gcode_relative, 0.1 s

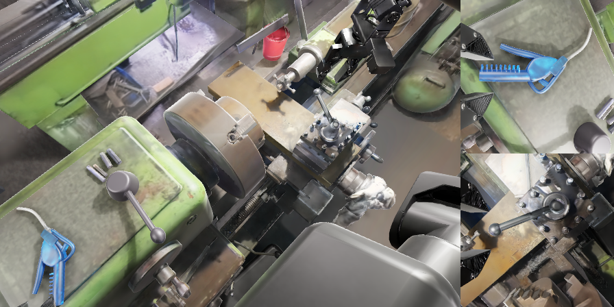R 395 -545 48, 11 10 -99, 52 84 14, 50. L 340 355 79, 41 -21 -89, -43 -90 2, 44. Camera 160 18 662, 33 -26 -91, -62 -79 0

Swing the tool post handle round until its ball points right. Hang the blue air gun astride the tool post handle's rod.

T1 G91 G1 X0.3 Y-2.5 Z-0.8 A-0.8 B0.1 C1.1 S49.1
T2 G91 G1 X-0.3 Y0.4 Z-0.9 A0.3 B0.5 C0.1 S43.3
